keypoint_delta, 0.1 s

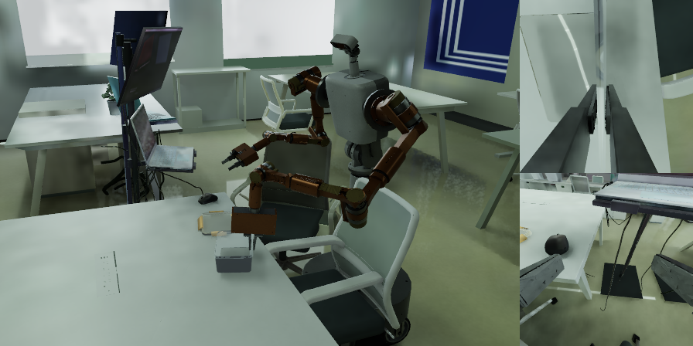R -167 779 2257, -83 42 -36, -42 -5 91, 84. L -29 822 1479, -6 99 11, 100 6 2, 6. Camera 896, 0 34 94, 100 0 0

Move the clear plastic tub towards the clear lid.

R499498492506503498502502486 L505500512496499499507500501
